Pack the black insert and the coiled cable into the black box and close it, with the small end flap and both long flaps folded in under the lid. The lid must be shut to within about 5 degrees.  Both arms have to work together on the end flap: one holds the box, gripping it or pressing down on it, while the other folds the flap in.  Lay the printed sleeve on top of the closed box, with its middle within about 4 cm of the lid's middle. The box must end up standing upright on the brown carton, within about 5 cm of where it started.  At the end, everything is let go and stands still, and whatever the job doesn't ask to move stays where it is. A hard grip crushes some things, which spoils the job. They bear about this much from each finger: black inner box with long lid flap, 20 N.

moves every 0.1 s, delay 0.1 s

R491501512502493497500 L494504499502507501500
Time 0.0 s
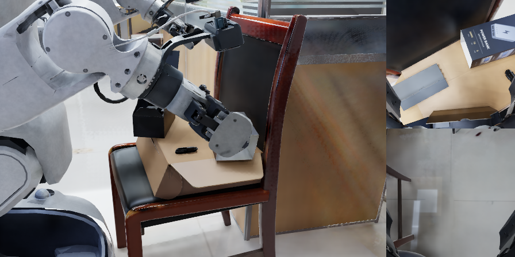C522 R517551371581556518519503402127e394549354 L507546518579559483479501402126e385535513

R481501524505487494500 L487507498503515502500
R484504515503491496500 L490506503502510502500
R484504515503491496500 L491507504503509502500
R480502524505487494500 L487508500504515502500
R484505515503491497500 L490506503503510502500
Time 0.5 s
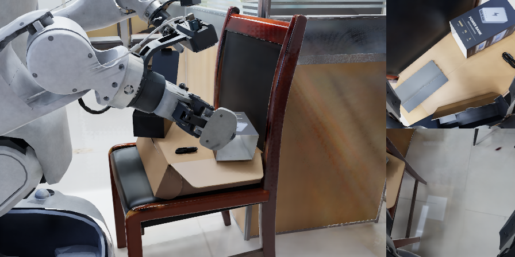C522 R510551381581546537538507408127e385548352 L502548516572562469458504409126e383532519

R484505515502491496500 L490506503502509502500
R480502523504487493500 L487508499503515502500
R483505516503491497500 L491507503503510502500e493481526
R484505515503491497500 L491507502502510502500e493476529
R480502524505486494500 L484511498504515503500
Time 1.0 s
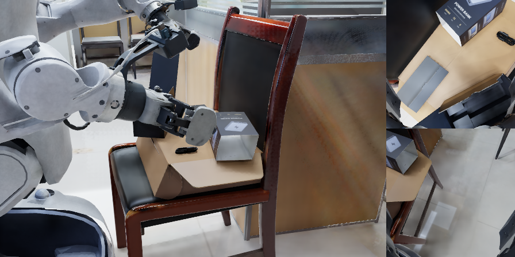C522 R502551391576536555556509417127e376545349 L497551517563565458440507420126e381525529

R485506516503491497500 L489509500503510502500
R484506516503491497500 L490507500502510502500e499479521
R479503525505486494500 L486508499503515502500e501469529
R484505517503490497500 L489509501503511503500
R485505517503490496500 L489510500503511503500
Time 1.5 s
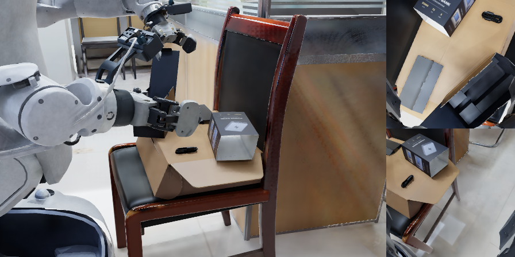C522 R493552401565524572572508432127e373542345 L491554516550569448423508437126e381513540

R479503525504486493500 L486508498503515502500
R484506517502491497500e503494479 L487509502504510503500
R485504518503491497500e507493474 L485512502504511504500e513457520
R478504526505485494500 L484511499503516503500e522447521
R484505518503489496500 L489509504504510503500
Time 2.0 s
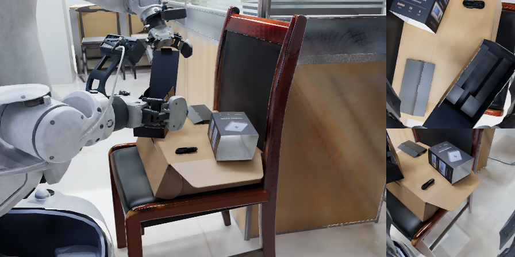C522 R484552412551512585585505448127e374540338 L485557515536572441410509456126e386494552

R486504517503491496500e513496481 L488509502504510503500
R481502522504488494500e518495476 L487508499503514502500
R483506519502489497500 L491505502503510502500
R493503508501495499500 L489507502504512503500
Re509494484 L485508499504517503500
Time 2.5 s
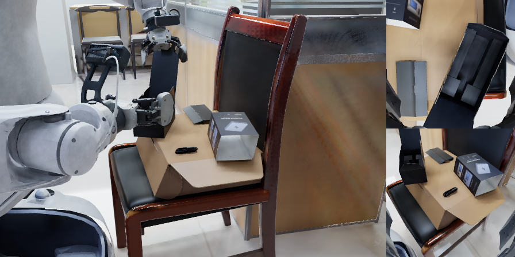C522 R476554421536504593593501464127e380539331 L480561515521577440403507476126e394480556

Re510491480 L488506502503512502500
R498501501 L487506504503513502500e515486500
L489506503503512502500
L492505500503511502500
Re507494487 L495503499502506501500
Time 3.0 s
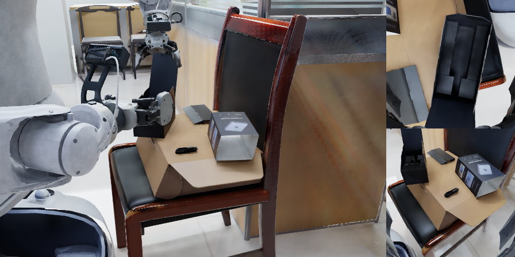C522 R476554421535503593593500465127e383537327 L474564515504580441400504498126e402474556

Re509493485 L497502500501505500500
R498501501 L495503500501506500500
L495503499501507501500
L494503499501507501500
L494503499502507501500
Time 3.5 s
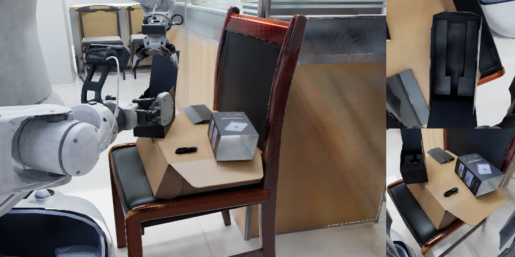C522 R476554421536504593593500464127e384536324 L471566515497582442401503510126e405473555

Re506495490 L496502499501504501500
Re505495492
hold
hold
hold
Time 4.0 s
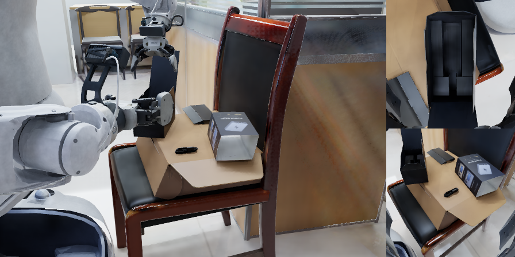C522 R476554421536503593593500464127e386535322 L469567515493582444401502515126e407472555

L501507506508501499500
L502513512516501498500
L501514510518501497500
L501514510518501497500
L500515510518501498500
L501517510518501497500
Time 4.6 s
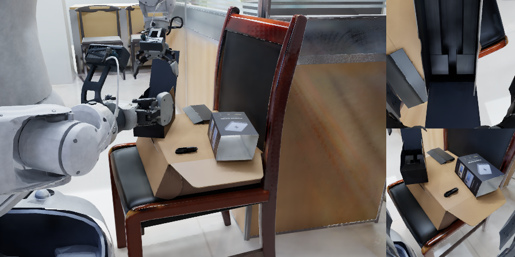C522 R476554421536504593593500464127e386535322 L471574522496596471401501515126e408471555

L501525505514501497500
L499530502510500499500
L496526502507500500500
L497521502505500500496e514501496
L498518502504500500500e514500495
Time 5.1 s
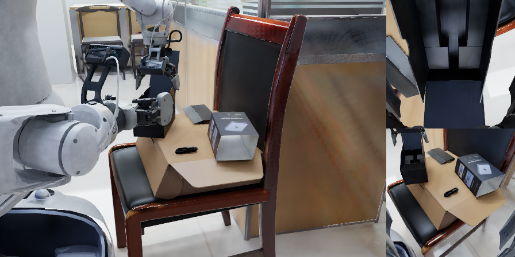C522 R476554421536504593593500464127e386535322 L471585525500600491401502516126e413474554

L499515503503501500500
L499512502502500500500
L498508501
L498507500501500500495
L499507501501500500495
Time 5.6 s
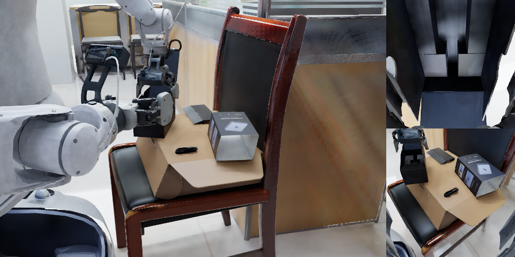C522 R476554421536504593593500464127e386535322 L471591526501600495401501517122e417475552

L498508501500500501493
L499508501500500500495e508499497
L499509500e509498496
L499505500
L500502501500499501495
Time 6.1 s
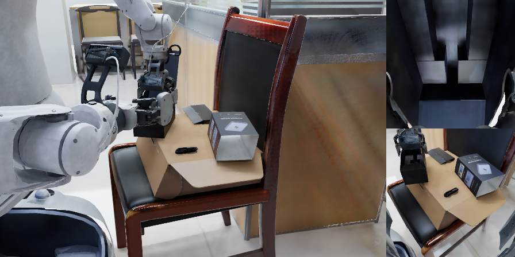C522 R476554421536504593593500464127e386535322 L471595526500600496401501517114e420475551

L501500500500499500495
L501500500500500500493
L500500500500500500493
L500500499500500500493
L500500500500500500493
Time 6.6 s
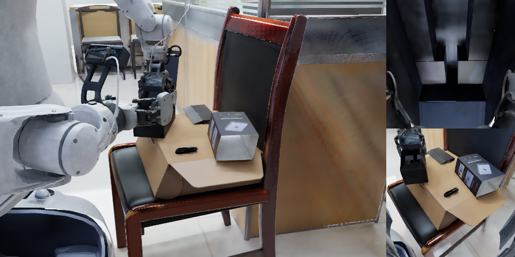C522 R476554421536503593593500464127e386535322 L471595526500600496401501516104e421475551

L500500500500500500493
L500500500500500500493
L500500500500500500493
L500500500500500500494
L500500500500500500495
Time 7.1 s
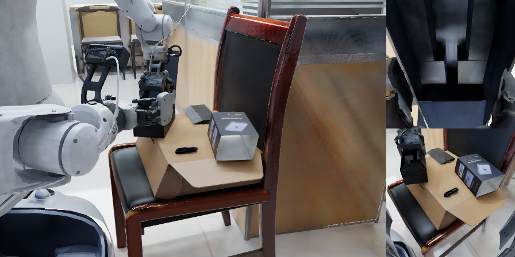C522 R476554421536503593593500464127e386535322 L471595526500600496401501516097e421475551

L500498500500500500495
L500496500500500500506
L503497502
L505499504
L507499504
L506499503
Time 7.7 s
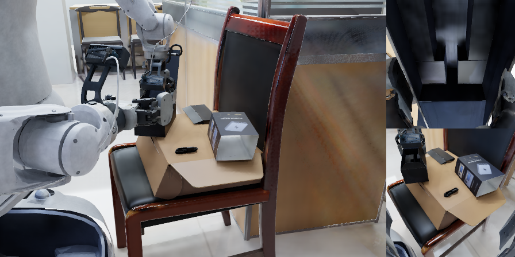C522 R476554421536503593593500464127e386535322 L472595527500600496401500516097e421475550

L506500503
L506502503e508496496
L504502501500500500519e507496497
L501500501500500500519
L499500501500500500513
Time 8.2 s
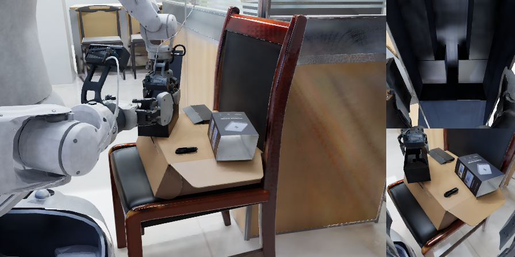C522 R476554421536503593593500464127e386535322 L474595528500600496401501517107e423474549

hold
hold
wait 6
L500483500
L501467500
L504459499
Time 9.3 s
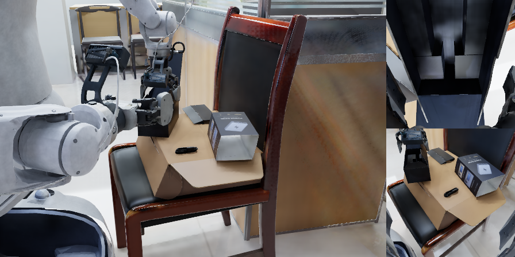C522 R476554421536503593593500464127e386535322 L473591528499600496401500517115e421472550

L505458498
L503475493498500499460
L503491487498500499460
L499499485498500500460
L499499485498500500460
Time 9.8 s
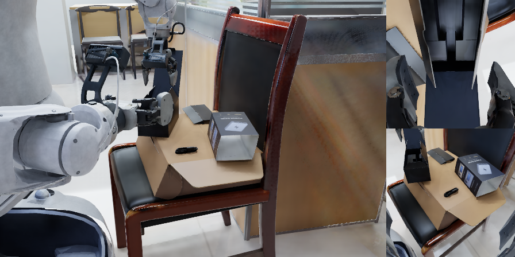C522 R476554421536503593593500464127e386535322 L474578526500600494401500516083e415468553

L499499485498500500460e507493497
L499499485497501500474e508492497
L498499486498501501490
L498499486498500501500
L498499486498500500500
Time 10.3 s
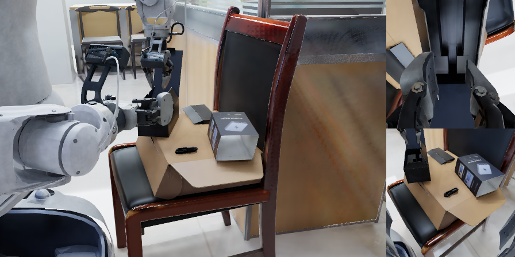C522 R476554421536503593593500464127e386535322 L473578518499599489401501516031e418466552

L499499486498500500500
L499506491501501500500
L500512496503501499500
L498512498503500500500e513498494
L497511499503500501500e513497494
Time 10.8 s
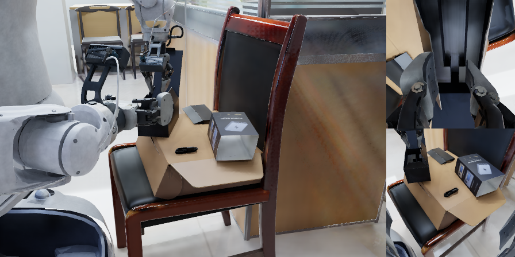C522 R476554421536503593593500464127e386535322 L473580513500599490401502516031e421466551

L500508501504500500500
L500508501503500500500
L499508500502500500500
L499508500503500500500
L499505500
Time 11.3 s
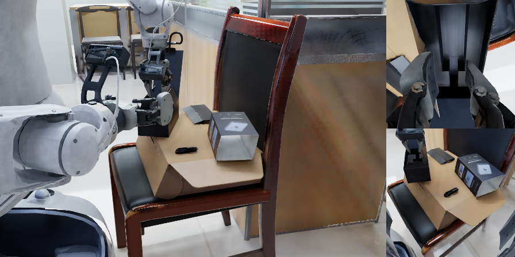C522 R476554421536503593593500464127e386535322 L472584513500600494401501516031e425466549

L498502500500500500533
L498500501500500500533
L498500501500500500540e503495498
L498500500500500500535e504495498
L499499500500500500523
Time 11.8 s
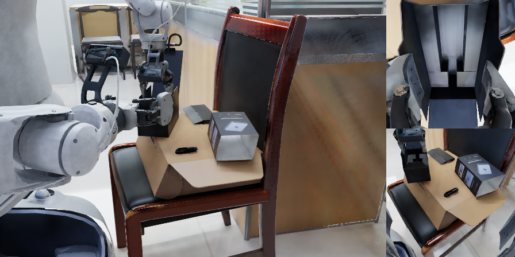C522 R476554421536503593593500464127e386535322 L472585513501600495401501516078e426466548

L500500499500500501508
hold
hold
hold
hold
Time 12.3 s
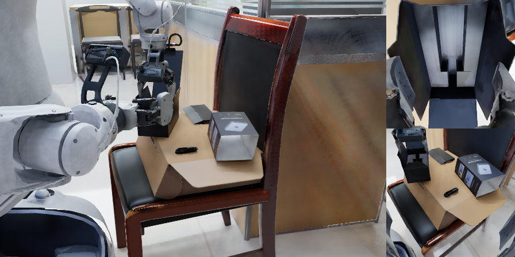C522 R476554421536503593593500464127e386535322 L472585513500600495401501517093e426465548

L501483497500496500500
L503467495500493499500
L509473490499488497491
L510486486498483497491
L508495486499482498488
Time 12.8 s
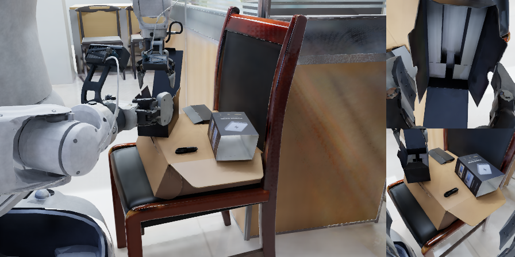C522 R476554421536503593593500464127e386535322 L473576510502600494400502501088e423462549

L509497485499482498492
L507499485499482498489
L506500486499482498492
L506500485499482499489
L506500485499482499493
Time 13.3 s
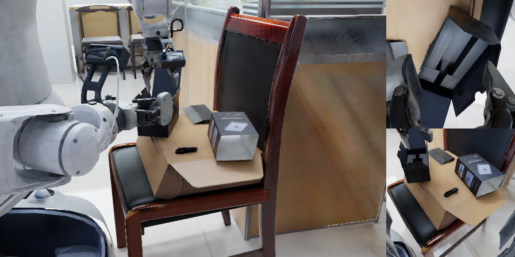C522 R476554421536503593593500464127e386535322 L477575503508599494406505465070e426463548

L507500485499483499491e505510498
L506501485499483499494e505512498
L506502483498482498492
L506502484498482499494
L506503484499482499493
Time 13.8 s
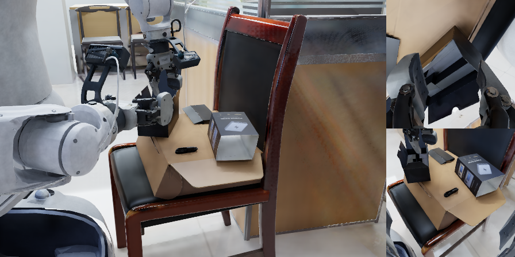C522 R476554421536503593593500464127e386535322 L481575495513599495424506435057e430467546

L507503485499482499495
L506504485499482499494
L507505485499482499500
L507506484498482499500
L507506485498482499500e507518493
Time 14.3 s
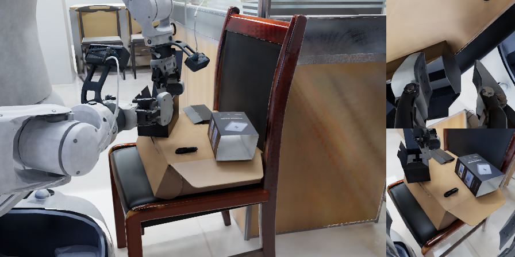C522 R476554421536503593593500464127e386535322 L484577488516599498452506413048e435471542

L507506485499482499500e507520493
L506507483498481499500
L507508483498481499500
L507509485498482499500
L507509484498482499500
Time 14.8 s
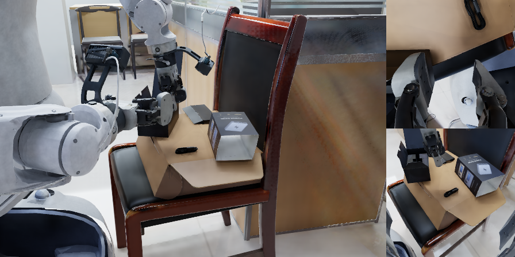C522 R476554421536503593593500464127e386535322 L488581481519598502485505401048e439480538

L506509484499481500500
L504505489499489500500
L504505490498491499500
L504506492499488499500
L506504495502490499500
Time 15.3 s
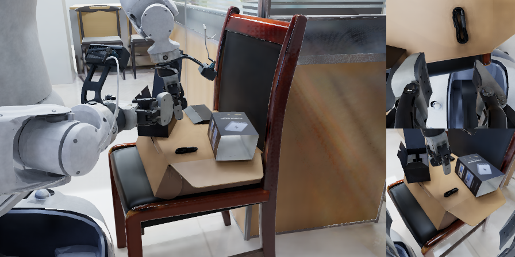C522 R476554421536503593593500464127e386535322 L490585474518598503513501401048e443485532

L506501500502496499500
L504502499501496499500
L503503497500493500500
L504503495500493500500
L505503495500493499500
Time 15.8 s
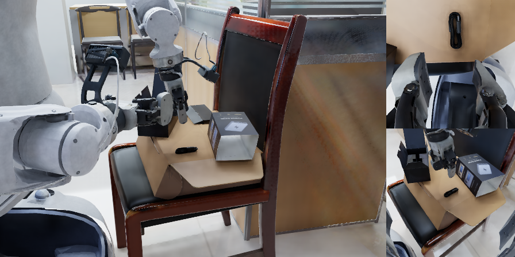C522 R476554421536503593593500464127e386535322 L492586471518598506526501403048e450481526

L504503495500493499500
L502502497500496500500
hold
Le503493497
Le503493497
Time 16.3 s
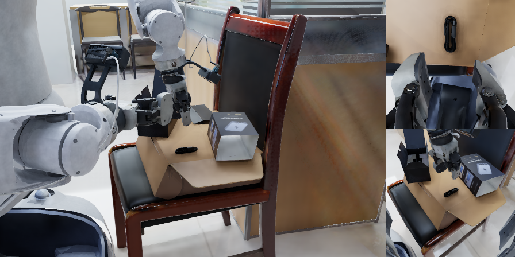C522 R476554421536503593593500464127e386535322 L493587470518598507534501406048e451481524

hold
hold
hold
hold
L500515501499501504494
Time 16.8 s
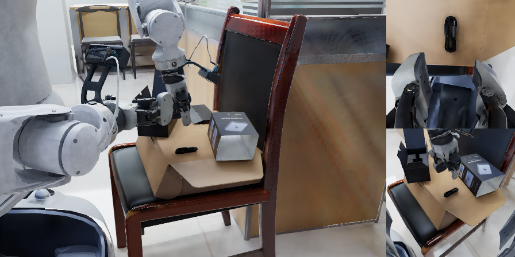C522 R476554421536503593593500464127e386535322 L493587470518598508533501406048e452480522

L501529501498502507494
L502532505498502507500
L501525504499501506500e509502482
L501520504500500504500e508501483
L502516503
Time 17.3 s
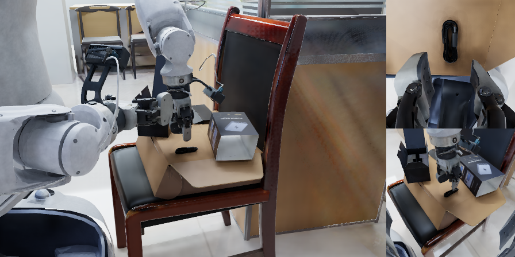C522 R476554421536503593593500464127e386535322 L493599470508600503531500405043e456482516

L500514503500501502500
L498513501
L500509501
L499508501
L498508500e503500492
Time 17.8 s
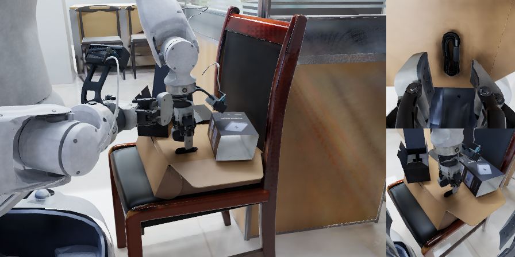C522 R476554421536503593593500464127e386535322 L494605470506600503530501405043e457484512

L498508500e504499491
L501507502
L502505501
L499503500500500501492
L498502500500500501492
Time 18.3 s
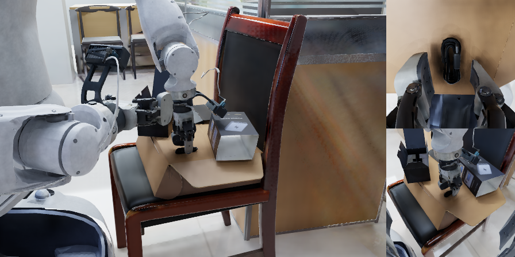C522 R476554421536503593593500464127e386535322 L494608470506600503530501405041e458485509

L499501500500500500484
L499501500500500500484
L499500500500500500484
L499500500500500500487
L499500500500500500490
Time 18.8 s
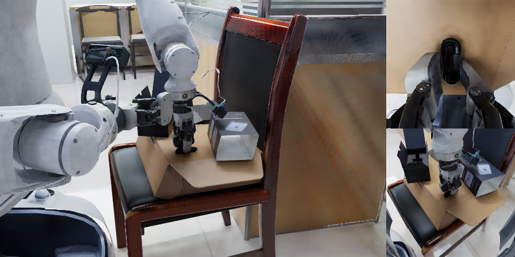C522 R476554421536503593593500464127e386535322 L494608470506600503530501405020e458485509

L500500500500500500492
L500500500500500500492
L500484500499507500490
L500467500499515499490
L502461503499518498490
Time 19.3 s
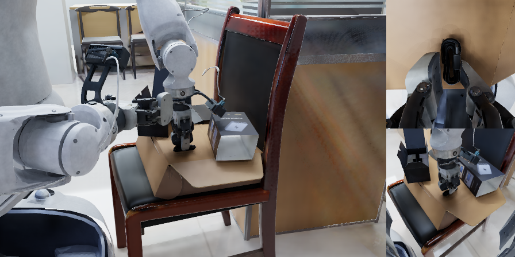C522 R476554421536503593593500464127e386535322 L493604470506600502522500403019e458481510

L499465505499518498490
L497472509499518498490
L495476511499518499490
L494479514499518499490e491478516
L494480514499518498490e489481518
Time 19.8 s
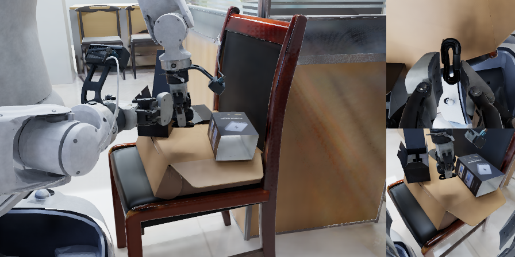C522 R476554421536503593593500464127e386535322 L492589474509600497488498401019e457465516

L493482514499517499490
L493483514499517499490
L493484516499517498490
L492486516499517499490
L492488516500518499490
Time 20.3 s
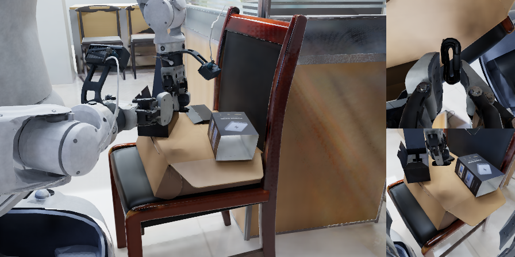C522 R476554421536503593593500464127e386535322 L488581481510599491456496410019e451455523

L493489516500518498490
L492491516499517499490e487492515
L493493517499517499490e486495516
L493495517499517499490
L493495516499517498490
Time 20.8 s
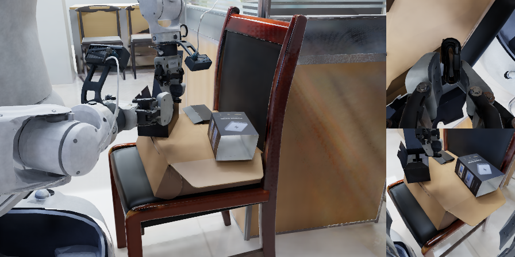C522 R476554421536503593593500464127e386535322 L485577488508599487431496428019e446450529

L493496516499517498490
L492497517499517499490
L492498517499517499490
L493499518499517498490e487501513
L493500518499516498490e487502514
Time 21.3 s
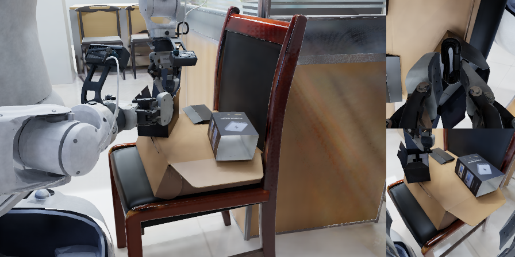C522 R476554421536503593593500464127e386535322 L480575497505598482409497459019e441447533

L493500517498516498490
L493500517498517499490
L493500518499516499490
L495500517500515498490
L495500514499513498490
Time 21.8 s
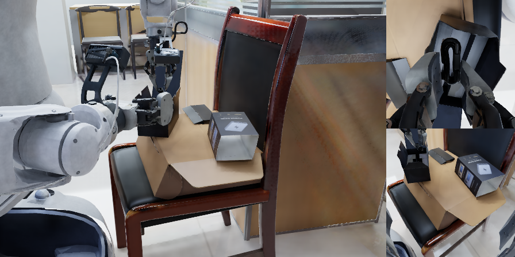C522 R476554421536503593593500464127e386535322 L476576505501598478400499490019e436448538

L496500511499510499490e492503508
L498500506500505500490
L500499503499504499490
L499499505499506499490
L498500507500506499490
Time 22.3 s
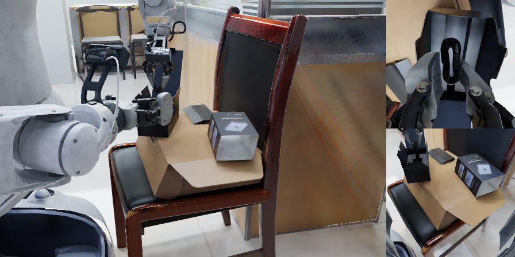C522 R476554421536503593593500464127e386535322 L474576509499597477400500506019e433449541

L499500507500507499490
L498499507499507499490
L499499506500504499490
L500500503
hold
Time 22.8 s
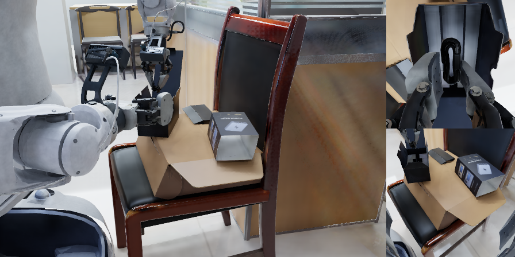C522 R476554421536503593593500464127e386535322 L472576512498597477401501516019e432449541

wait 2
L501515501508501499490
L501530501515501498490
L497523496509501500490
L496522496503501500490
L500526500502500499490
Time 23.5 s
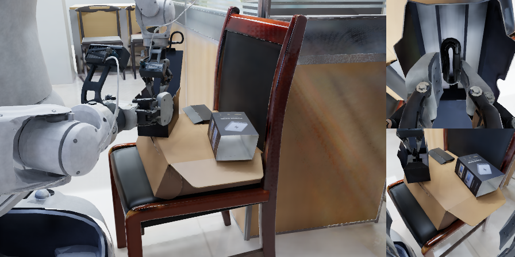C522 R476554421536503593593500464127e386535322 L473585512499599490401501516019e439453537

L498523500
L499519500
L501517499
L499515499e503515500
L500511499e501512501
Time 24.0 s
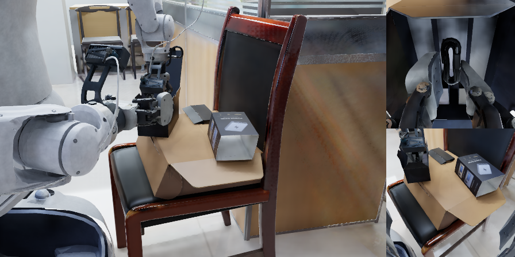C522 R476554421536503593593500464127e386535322 L472595513500600492401501517019e443460535

L500509500
L501508500
L501508499
L501507499
L501507499
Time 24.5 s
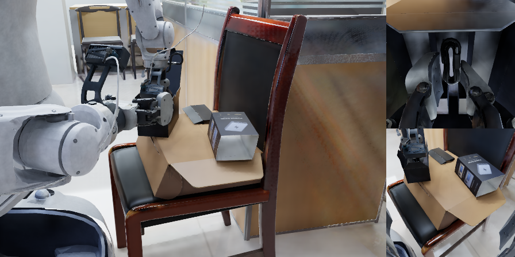C522 R476554421536503593593500464127e386535322 L472599513500600492401501516019e444464534

L501507499
L501504498501501500514
L501501499501500500508
L501500499500500500505
hold
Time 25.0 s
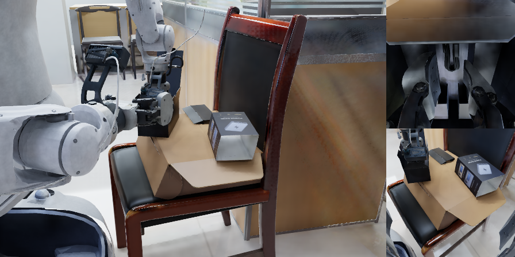C522 R476554421536503593593500464127e386535322 L472601513499600493401501517026e445465534

hold
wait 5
L501480499
L501460499
L503450501
L502450501
